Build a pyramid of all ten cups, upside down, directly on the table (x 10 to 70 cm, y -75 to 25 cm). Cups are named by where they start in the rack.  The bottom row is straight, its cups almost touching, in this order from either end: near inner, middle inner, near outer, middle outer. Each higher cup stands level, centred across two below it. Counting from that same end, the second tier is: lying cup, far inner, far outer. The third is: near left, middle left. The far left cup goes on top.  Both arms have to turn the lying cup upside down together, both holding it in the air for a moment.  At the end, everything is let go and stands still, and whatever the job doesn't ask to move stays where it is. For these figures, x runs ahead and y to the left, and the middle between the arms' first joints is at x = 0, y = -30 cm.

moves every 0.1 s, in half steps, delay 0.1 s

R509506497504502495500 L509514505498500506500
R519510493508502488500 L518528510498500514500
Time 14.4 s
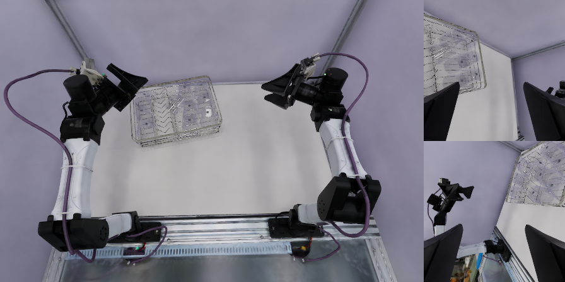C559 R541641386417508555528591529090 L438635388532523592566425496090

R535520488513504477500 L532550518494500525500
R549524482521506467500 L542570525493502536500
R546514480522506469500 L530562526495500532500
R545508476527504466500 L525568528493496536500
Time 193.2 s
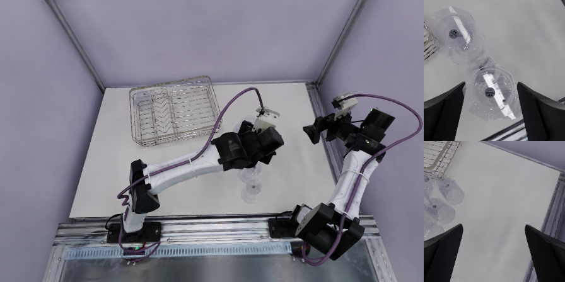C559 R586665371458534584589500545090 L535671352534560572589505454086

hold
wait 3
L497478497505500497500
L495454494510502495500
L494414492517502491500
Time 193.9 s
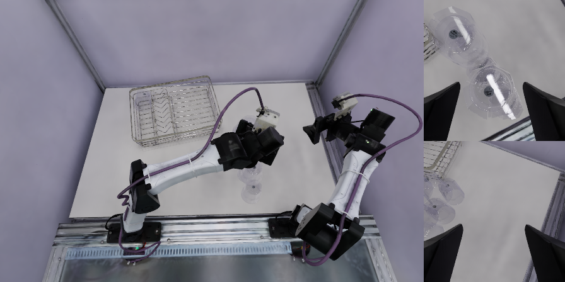C559 R586665371458534584589500545090 L535671352534560572588505454089

L493376489526500485500
L468374509526502485500
L442392526521504487500
L435426528512504493500
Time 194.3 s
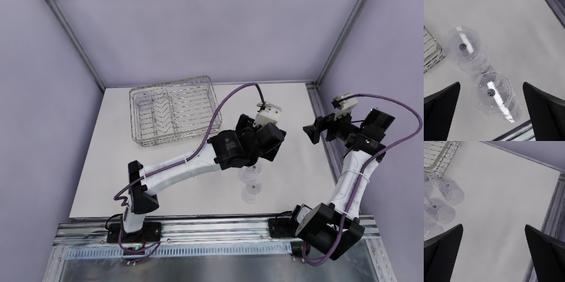C559 R586665371458534584589500545090 L534660353538552576588506452089

L431458542510504495500
L437484548506506495500
L435508547504510499500
L458496533504510495500
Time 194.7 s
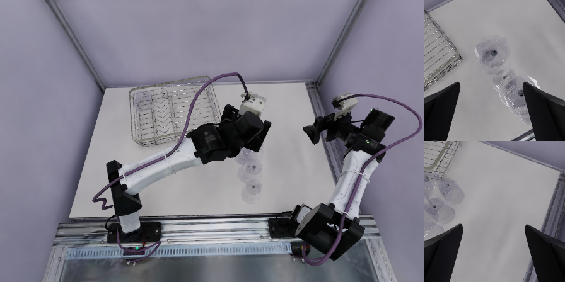C559 R586665371458534584589500545090 L522660361536552578588509453089

L460484534505512491500
L460480534505514489500
L445492542505514491500
L457488533507512492500
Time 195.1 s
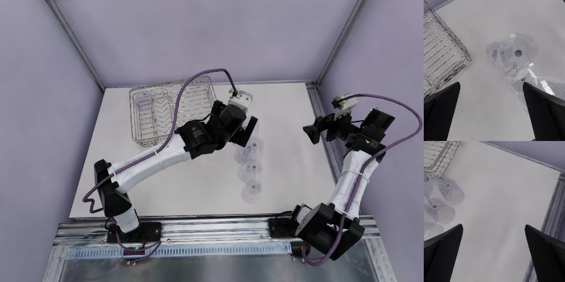C559 R586665371458534584589500545090 L515662367538552577587509451089

L461486532507514492500
L465486531507516492500
L452494542507516492500
L458490535507512492500
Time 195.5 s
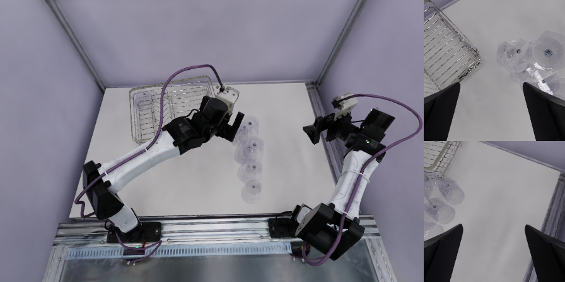C559 R586665371458534584589500545090 L505665376540552576586509449089

L461488532507514492500
L465486531509516492500
L455492539509518492500
L459490531508514494500
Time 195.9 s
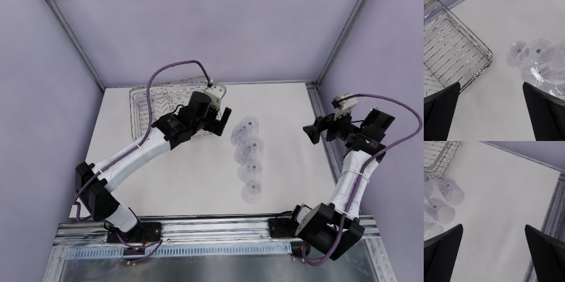C559 R586665371458534584589500545090 L496668383541551575584509447089

L463488533508514494500
L467486532509518492500
L457492539509518492500
L459492531508514494500
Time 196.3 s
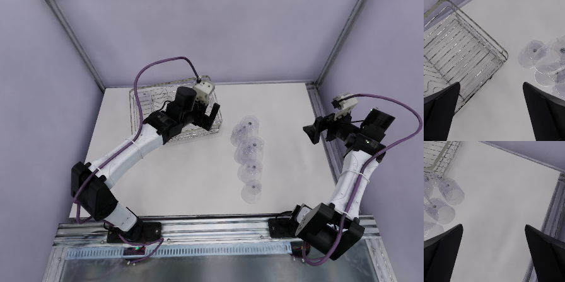C559 R586665371458534584589500545090 L487671390543551575583510446089

L463490531508516494500
L470490531508518494500
L459496540508520494500
L465500533507514496500
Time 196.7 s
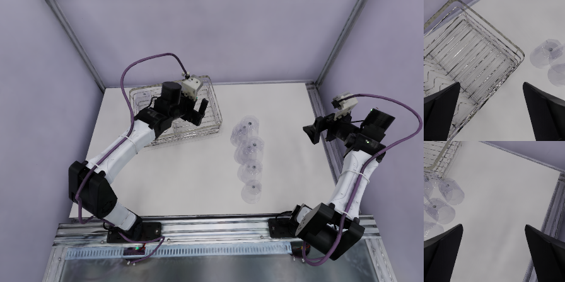C559 R586665371458534584589500545090 L478672397545549574582510444089

L467510534505516497500
L472518536503518497500
L461526547502520499500
L465520540502514499500
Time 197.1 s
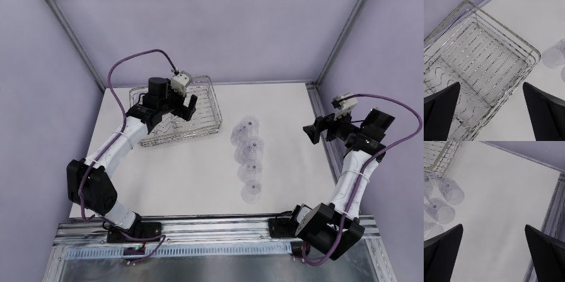C559 R586665371458534584589500545090 L469674403547549574581510442089

L469514539505516497500
L473502540507520496500
L464502550507520496500
L466496544507514496500
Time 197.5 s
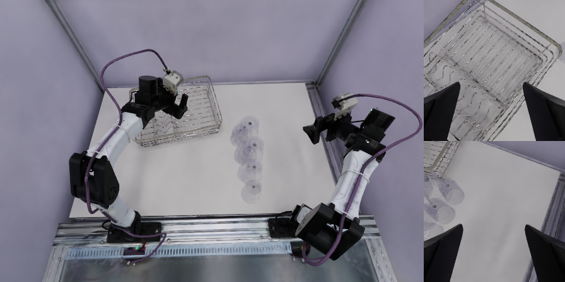C559 R586665371458534584589500545090 L460680410549551571579510439089

L470490545509516497500
L474486544512520495500
L462484557512520495500
L467488546509516497500
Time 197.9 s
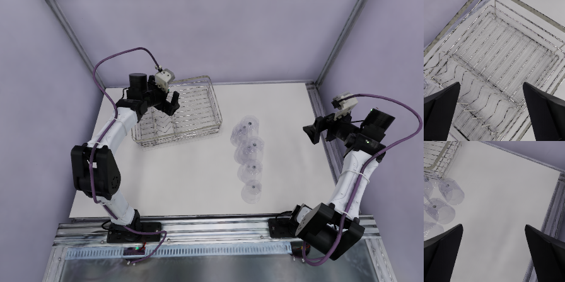C559 R586665371458534584589500545090 L452683417551550570577511437089

L468494545507516496500
L473498540507518498500
L462500549507520496500
L468502536505516497500
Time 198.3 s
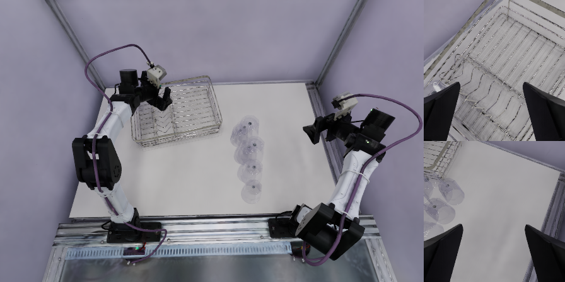C559 R586665371458534584589500545090 L444684425552548570575513435089

L465508533503516497500
L469510532501516496500
L463510545503518497500
L469508534501514496500
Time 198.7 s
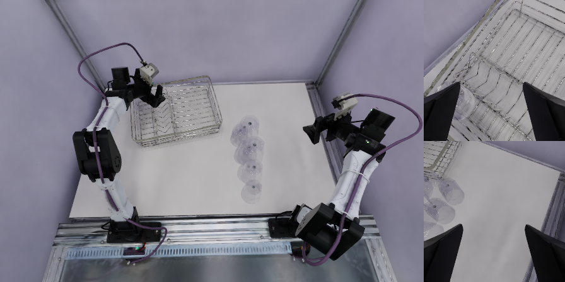C559 R586665371458534584589500545090 L436688432554547570573514433089

L468516530499516496500
L476516524499516496500
L479510529501518496500
L478514525501516496500
